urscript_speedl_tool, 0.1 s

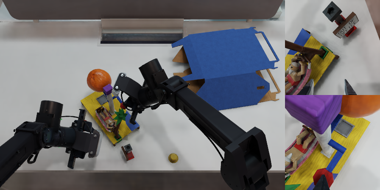R -58 752 441, -63 75 20, 30 0 95, 0. L -148 778 324, 64 73 22, -20 44 -88, 37. Camera 867, -1 85 53, 100 1 0

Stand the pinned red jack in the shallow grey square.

speedl(in_tool([0.000, 0.000, 0.000, 0.00, 0.00, 0.00]), a=5) # right
rq_move(254) # right
speedl(in_tool([0.025, 0.023, 0.019, 0.20, 0.38, -0.50]), a=5) # left
rq_move(145) # left
